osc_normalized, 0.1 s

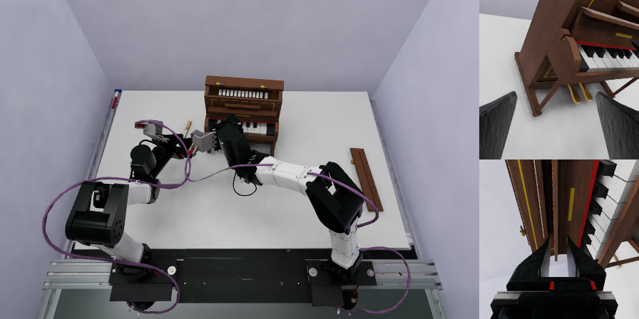R 439 43 219, 92 31 -23, -24 1 -97, 21. L 403 188 169, 88 -48 2, -44 -79 44, 81. Camera -159 19 971, 51 -1 -86, 1 -100 1

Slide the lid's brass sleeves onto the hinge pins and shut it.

[-0.008, 0.001, 0.007, -0.002, -0.008, 0.001, 0.52, 0.000, 0.000, 0.000, 0.000, 0.000, 0.000, -0.75]
